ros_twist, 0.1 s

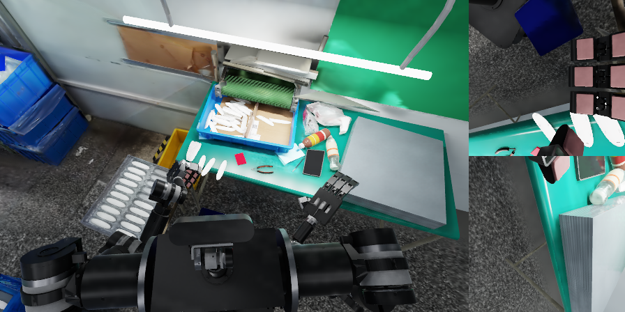R 351 -483 108, 93 -1 -36, -1 -100 1, 117, tips -37 84 167, 69 211 227, 66 239 202, 66 258 170. L 543 127 51, 78 -61 -15, -8 -33 94, 30, tips -21 -99 156, -33 -128 146, -39 -148 122, -39 -166 96. Camera -85 -36 1259, 52 -3 -86, -5 -100 0

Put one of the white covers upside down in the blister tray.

right_twist: {linear: {x: 0.000, y: 0.000, z: 0.000}, angular: {x: 0.00, y: 0.00, z: 0.00}}
right_gripper: {position: 0.117}
right_thumb: {thumb_x: 0.000, thumb_y: 0.000, thumb_z: 0.000}
right_index: {index_x: 0.000, index_y: 0.000, index_z: 0.000}
right_middle: {middle_x: 0.000, middle_y: 0.000, middle_z: 0.000}
right_ring: {ring_x: 0.000, ring_y: 0.000, ring_z: 0.000}
left_twist: {linear: {x: 0.005, y: 0.060, z: -0.103}, angular: {x: -0.55, y: 0.37, z: 0.92}}
left_gripper: {position: 0.029}
left_thumb: {thumb_x: 0.000, thumb_y: 0.000, thumb_z: 0.000}
left_index: {index_x: 0.000, index_y: 0.000, index_z: 0.000}
left_middle: {middle_x: 0.000, middle_y: 0.000, middle_z: 0.000}
left_ring: {ring_x: 0.000, ring_y: 0.000, ring_z: 0.000}
